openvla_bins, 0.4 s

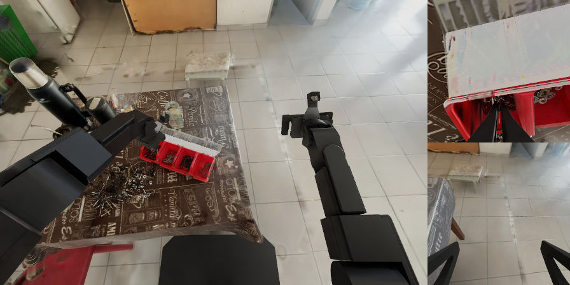R 292 -84 643, 8 -45 89, 99 -5 -12, 99. L -231 18 752, 0 50 86, 85 46 -27, 4. Base. Camera 704, 0 -50 -87

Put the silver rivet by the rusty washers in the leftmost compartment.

128 128 128 128 128 128 252 129 128 128 128 128 129 50 128 128 128
